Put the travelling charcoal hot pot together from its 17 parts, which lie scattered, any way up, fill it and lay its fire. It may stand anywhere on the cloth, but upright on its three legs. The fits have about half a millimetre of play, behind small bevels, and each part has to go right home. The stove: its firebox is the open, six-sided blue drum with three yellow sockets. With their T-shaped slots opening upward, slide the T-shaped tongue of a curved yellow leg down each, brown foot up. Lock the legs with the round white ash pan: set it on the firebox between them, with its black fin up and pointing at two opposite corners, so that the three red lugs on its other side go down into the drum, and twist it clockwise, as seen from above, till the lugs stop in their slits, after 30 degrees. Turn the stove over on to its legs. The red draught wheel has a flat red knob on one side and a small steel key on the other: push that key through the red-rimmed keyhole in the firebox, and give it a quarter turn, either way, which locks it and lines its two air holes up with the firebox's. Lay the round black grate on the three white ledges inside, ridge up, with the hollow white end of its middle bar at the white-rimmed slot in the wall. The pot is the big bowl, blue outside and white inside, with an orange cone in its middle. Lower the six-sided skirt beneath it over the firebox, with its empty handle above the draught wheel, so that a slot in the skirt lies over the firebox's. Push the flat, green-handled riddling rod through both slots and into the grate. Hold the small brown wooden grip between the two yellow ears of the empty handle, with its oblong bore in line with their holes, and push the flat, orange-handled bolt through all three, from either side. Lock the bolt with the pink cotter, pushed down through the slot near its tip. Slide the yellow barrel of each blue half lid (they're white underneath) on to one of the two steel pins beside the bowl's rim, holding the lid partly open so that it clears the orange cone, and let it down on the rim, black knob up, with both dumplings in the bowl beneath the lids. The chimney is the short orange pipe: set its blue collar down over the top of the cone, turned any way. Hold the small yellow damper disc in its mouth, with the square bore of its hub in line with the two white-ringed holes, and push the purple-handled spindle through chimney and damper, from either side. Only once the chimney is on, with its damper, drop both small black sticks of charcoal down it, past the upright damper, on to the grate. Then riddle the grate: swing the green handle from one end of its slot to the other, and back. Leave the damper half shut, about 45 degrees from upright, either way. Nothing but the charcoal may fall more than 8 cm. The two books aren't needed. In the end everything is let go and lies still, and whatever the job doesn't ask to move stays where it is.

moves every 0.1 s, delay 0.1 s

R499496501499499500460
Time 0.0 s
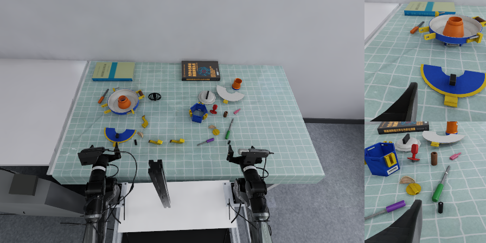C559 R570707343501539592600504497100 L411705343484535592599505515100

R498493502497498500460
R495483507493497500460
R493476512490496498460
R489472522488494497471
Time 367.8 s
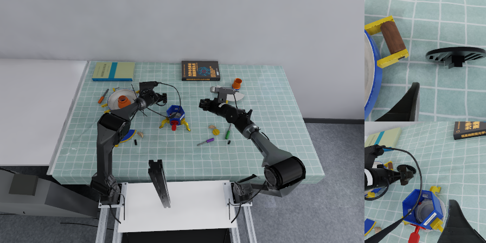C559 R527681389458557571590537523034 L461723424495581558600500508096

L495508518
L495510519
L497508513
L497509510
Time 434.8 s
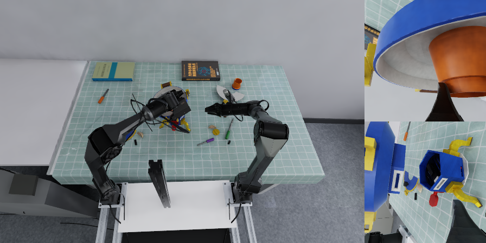C559 R532702390415547523552583521027 L484682392491575565411524460047

L516516508502515519490
L515515507502514517490
L509510505501510513490
L505510504501507510490
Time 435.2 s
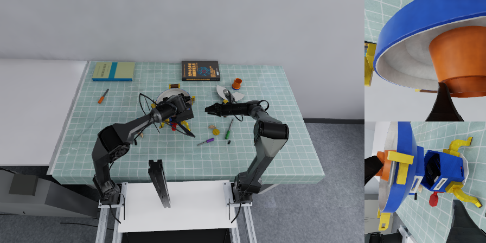C559 R532702390415547523552583521027 L491688394490573568403508477047

L502510504501504508490
L501510504501503507490
L499509503501502506490
L498509501500501505490
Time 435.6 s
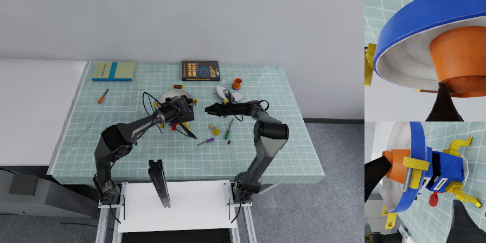C559 R532702390415547523552583521027 L493690395491572569402504483047

L496511501500500504490
L495513500500499504490
L495512500500499504490
L495511501500499504490
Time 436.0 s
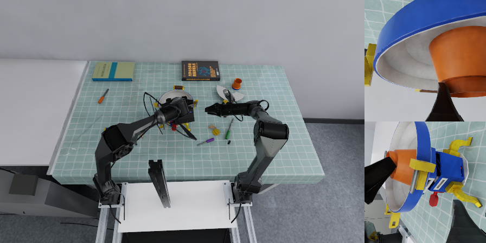C559 R532702390415547523552583521027 L493691395491571569401503484047

L495510501500499504490
L495508501500499503490
L495507500500499503490
L494506500500499503490
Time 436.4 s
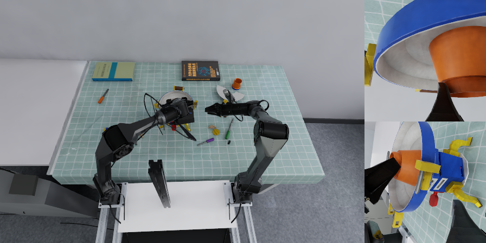C559 R532702390415547523552583521027 L493693395491571569401503484047

L494505500500499504490
L494504501500498504490
L494503501500498503490
L494503501500498503490
L494503501500498503490
L494503501500498503490
L494503501500498503490
L494502500500498503490
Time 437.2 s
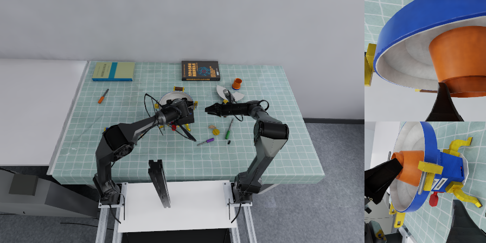C559 R532702390415547523552583521027 L493694395491572569401502485047

L495501500
L496501500
L497501500
L497501499
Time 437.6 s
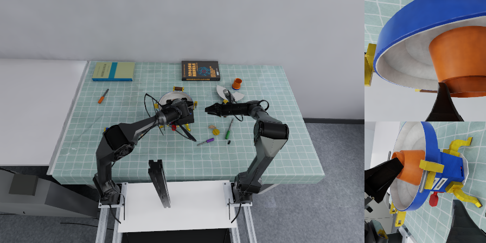C559 R532702390415547523552583521027 L493694395490571569401501484047

L497500499
L497500500
L497500499
L497500499
L497500499
L497500499
L497500499
L498501500
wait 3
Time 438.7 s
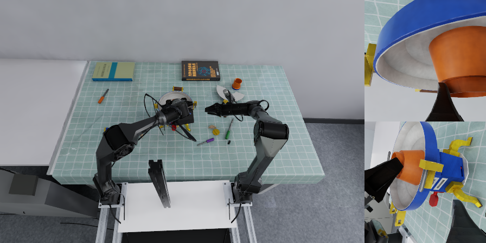C559 R532702390415547523552583521027 L492694395489571569401501483047

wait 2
L500502500
L500503500
L500504500
L500505500
L500506500
L500506500
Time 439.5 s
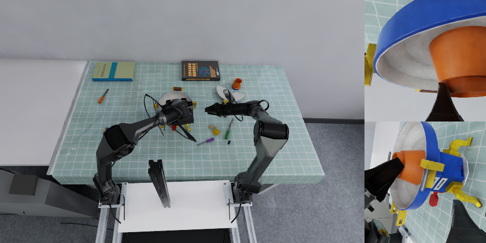C559 R532702390415547523552583521027 L492695395488571569401500483047

L500506500
L500505501
L500504501
L501504501
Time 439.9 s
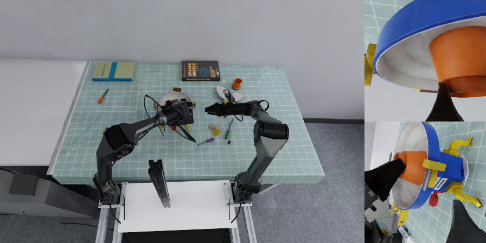C559 R532702390415547523552583521027 L492696395487571569402500482047

L501504500
L500504500
L500504500
L500504500
L500503500
L500503500
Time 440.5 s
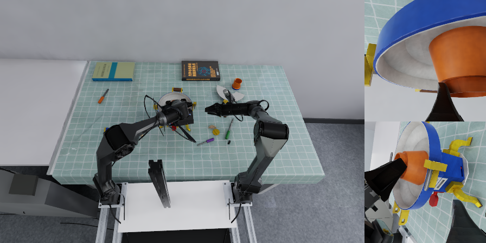C559 R532702390415547523552583521027 L492696395488571569402500482047

L500502500
L500502500
L500502501
L500502501
hold
L500502500
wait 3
L500502501
L500502501
L500503500
L500504500
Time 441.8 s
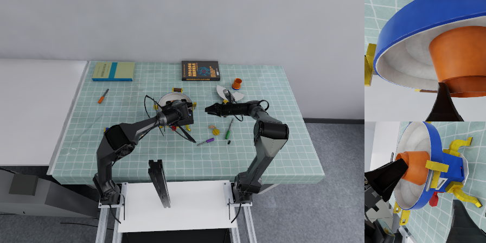C559 R532702390415547523552583521027 L492697395488571569401500483047

L500503501
L500503501
L499502500
hold
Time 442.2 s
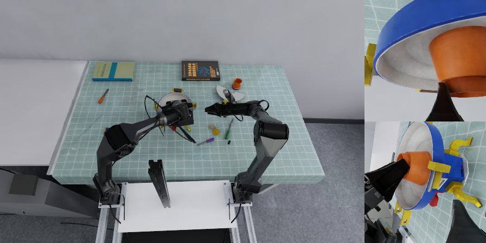C559 R532702390415547523552583521027 L492697396488571569401500483047

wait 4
L499501500
L499502501
L500504500
L500506500
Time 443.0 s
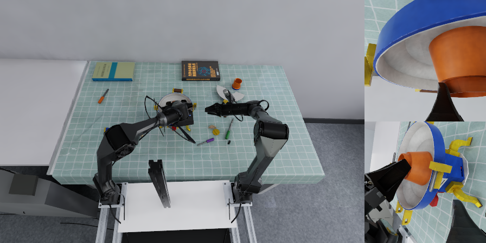C559 R532702390415547523552583521027 L492698396488571569401500483047

L500508500
L501509500
L501508500
L501506500
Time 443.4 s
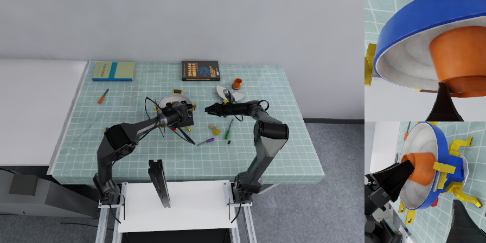C559 R532702390415547523552583521027 L492700395488571569401500483047

L501504500
L501503500
L501502500
hold
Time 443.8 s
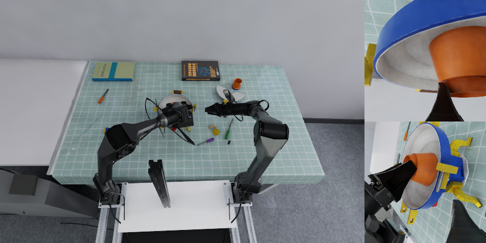C559 R532702390415547523552583521027 L492701396488571569401500483047

L501502500
L501502500
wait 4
L501501500500501500514
L500501500500501500512
L500501500500500500510
L500502499
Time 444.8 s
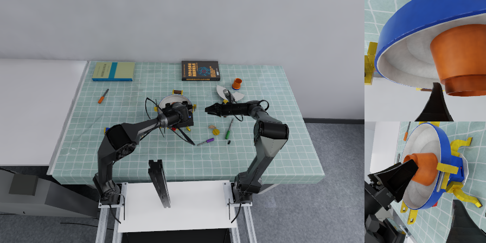C559 R532702390415547523552583521027 L493701396489570570401500484058

L499502498
L499502498
L499502498
L500502498
L500500496
L500498495
L500492491
L502486488
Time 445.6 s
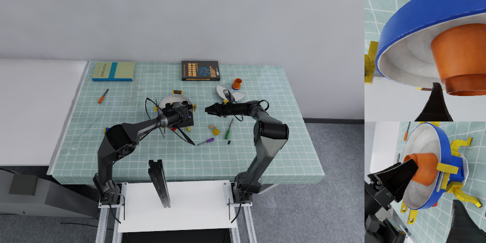C559 R532702390415547523552583521027 L493701396489570570401501484058

L501481485
L501478484
L500481486
L500486488
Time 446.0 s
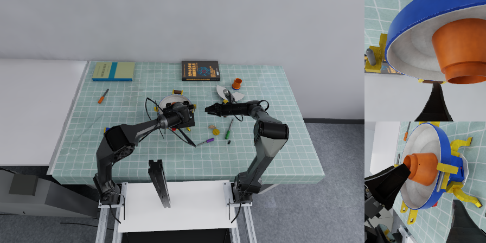C559 R532702390415547523552583521027 L494696393489569571401500484058

L499491491
L499494493
L499495494
L499496494
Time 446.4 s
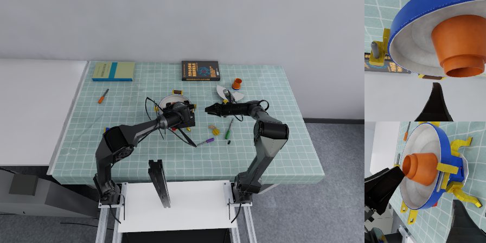C559 R532702390415547523552583521027 L494694392488569571401500484058

L499496494
L499496494
L499496494
L499496495
L499497496
L500498497
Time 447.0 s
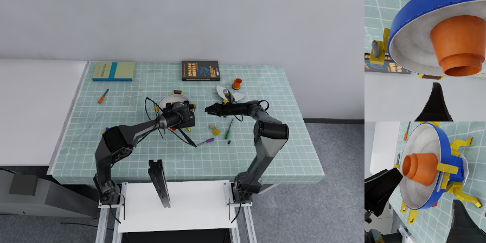C559 R532702390415547523552583521027 L494694391489570570401500483058

L500499498
hold
hold
hold
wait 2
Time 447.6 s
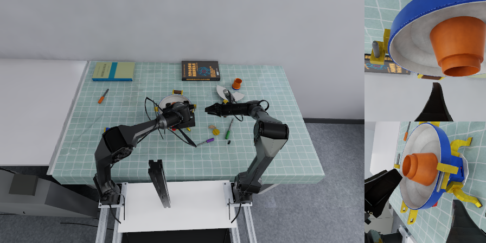C559 R532702390415547523552583521027 L494694391488571570401500483058

hold
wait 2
R500496495499500498506
R499493491498499496506
R503484481496500491500
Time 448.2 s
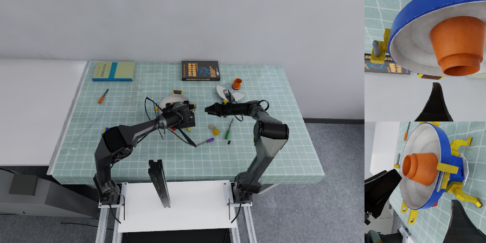C559 R532702389415547523552583520031 L494693390489571570401501483058

R507478473495501486500
R513474468495504481500
R518474467495507478500
R523477471496512478500
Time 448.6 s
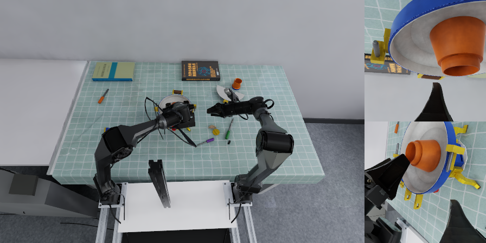C559 R535694381423560521563576515032 L494693390489571570401501483058

R526479474498515479500
R527489482498516480500
R527498487497516482500
R526516495494516483500
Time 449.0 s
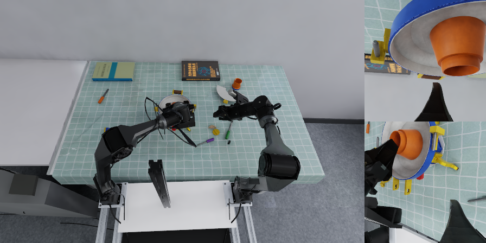C559 R542688371441576526579561503032 L494693390489571570401501483058

R525528500492516483500
R524537503491515483500
R524539505492514483500
R518530506495510487500
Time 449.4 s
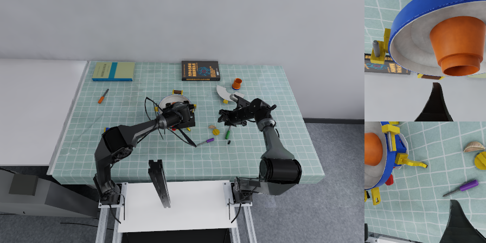C559 R549696369459588524588545484032 L494693390489571570401501483058

R518530506496509487500
R520533506496510485500
R517528506497508487500
R518528507499508486500
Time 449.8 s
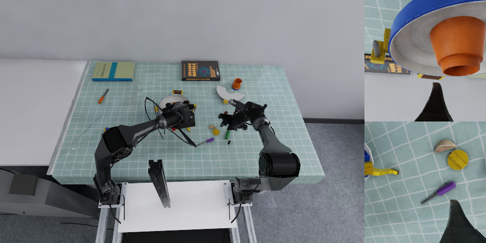C559 R555707368475595519591530472032 L494693390489571570401501483058

R518527508500507485500
R517527508501507485500
R512517507502505490500
R510513508503503492500
